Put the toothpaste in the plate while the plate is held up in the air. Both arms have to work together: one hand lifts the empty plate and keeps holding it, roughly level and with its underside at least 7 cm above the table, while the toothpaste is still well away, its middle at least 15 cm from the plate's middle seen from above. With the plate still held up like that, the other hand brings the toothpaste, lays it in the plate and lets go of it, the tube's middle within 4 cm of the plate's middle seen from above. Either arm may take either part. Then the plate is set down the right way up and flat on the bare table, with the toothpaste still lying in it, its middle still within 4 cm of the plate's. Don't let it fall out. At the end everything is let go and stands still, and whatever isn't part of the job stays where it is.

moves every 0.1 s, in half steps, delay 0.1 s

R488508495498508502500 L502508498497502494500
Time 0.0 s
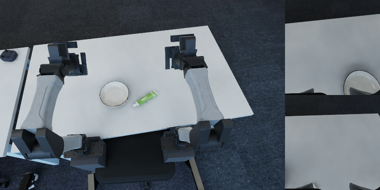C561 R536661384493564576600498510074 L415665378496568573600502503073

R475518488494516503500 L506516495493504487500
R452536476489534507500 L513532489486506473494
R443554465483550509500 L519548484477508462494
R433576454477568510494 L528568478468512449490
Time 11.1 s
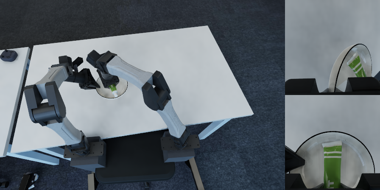C561 R452692370487594531590498544030 L433700372559574532577436506013

R506522500496500498490
R504510502
R504504504500500500504
R504504504
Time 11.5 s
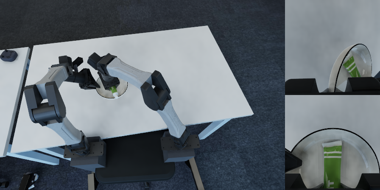C561 R453696369487595530590498544030 L433700372559574532577436506013

R504504504500500500522
R504502504500500500522
R504500504500500500514
R504502504
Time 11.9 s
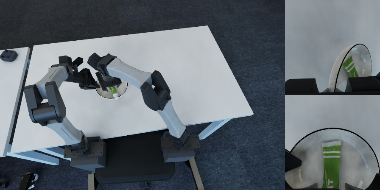C561 R453696369487595530590498544054 L433700372558575532577437507013

R504500504
R504500502
hold
R502480498
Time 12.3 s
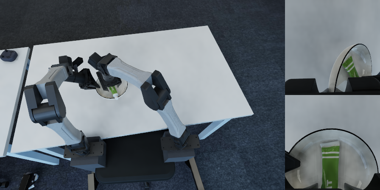C561 R453696370487595530590498543052 L433700372558575532577437507013

R500460498
R502418496
R494382503503500506500
R525390492505500506508
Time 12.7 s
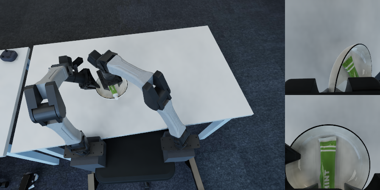C561 R456688367490596528590497544052 L433700372558575532577437507013

R554422480506500504508
R593460461498500498513 L502514500
R612470453498500498508 L502532500
R595478462500498500509 L502562496498500496490
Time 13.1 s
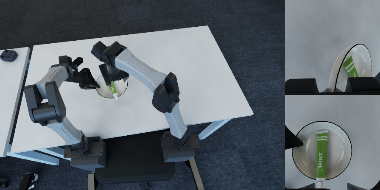C561 R463675364488595530590498543065 L433700373559574533577437506013

R575484470 L503586488494500496490
R538496483 L503594484492500495490
R515506491 L501590484492500495490
R500510498 L501574486494500496490
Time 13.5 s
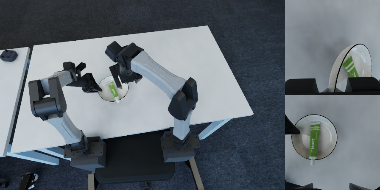C561 R478671359487594531590499543073 L433714374560573533576435505013

R500508500 L503564488
R498506500 L503548488
R500506500 L501540488
R500506500 L501524488
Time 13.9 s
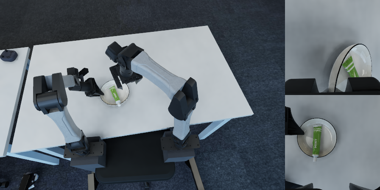C561 R478671358487594530590499543073 L434724373561573532575435505013

R500506500 L501514490
R498504502 L499506492
R498504502 L499506492
R498504502 L499506492
R498504502 L499506492
R498504502 L499506492498500500514
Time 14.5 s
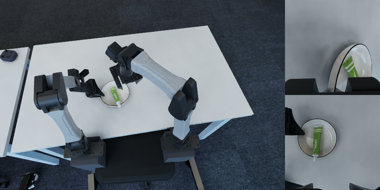C561 R478671358487595530590499544073 L434725373561572532575434505013

R498504502 L496506496500500500514
R498504502 L496504498500500502513
L488512497497498508500
L486514497497496510500
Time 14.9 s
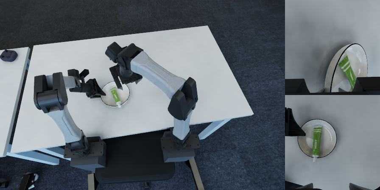C561 R478672358487595529590498544073 L435724373565569532572431504027

L488514497497498510500
L488512497497498508500
L490510499497498508500
L482496495500498506500
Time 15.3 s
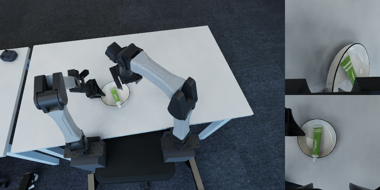C561 R478672358487595529590498544073 L435725372564570532573432505026

L475482488
L460452479500500502517
L449424482506502502517
L440394495518504505529
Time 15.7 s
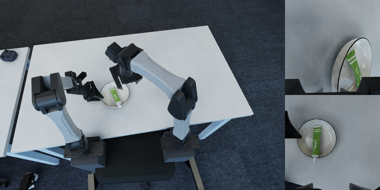C561 R478672358487595529590498544073 L431724366563573526572432514040

L437374513525506508519
L448386518527508508520
L458406521528508506508
L476440518524508506506
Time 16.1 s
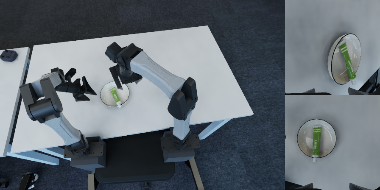C561 R478672358487595529590498544073 L422709363562574527573433514071

L488460519520506504500
L494468520516506503500
L497468518514504501500
L496468520514504501500
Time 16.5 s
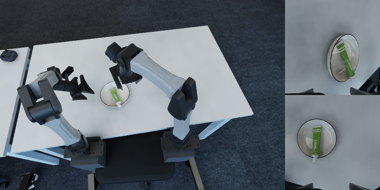C561 R478672358487595529590498544073 L420706363562573528574434511075

L496468520514502501500
L499474516512502501500
L499482510508502501500
L502490504
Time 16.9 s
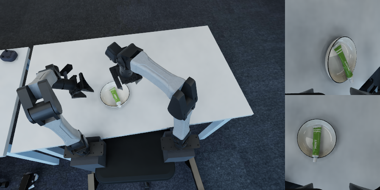C561 R478672358487595529590498544073 L420704364561573531575434507075

hold
hold
hold
hold
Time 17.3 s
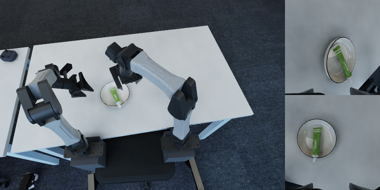C561 R478672358487595529590498544073 L420702365562572531574433506075

hold
hold
hold
hold
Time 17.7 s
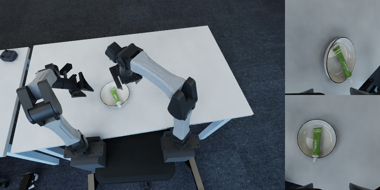C561 R478672359487595529590499544073 L420702365562572532574433506075

hold
hold
hold
hold
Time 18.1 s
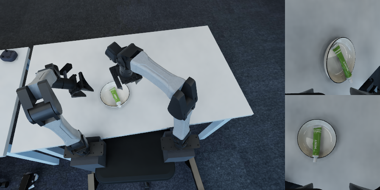C561 R478672359487595530590499544073 L420702365562572532574433506075

hold
hold
hold
hold
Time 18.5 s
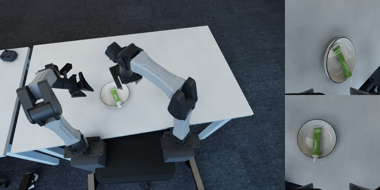C561 R478672359487595530590499544073 L420702365562572532574433506075

done
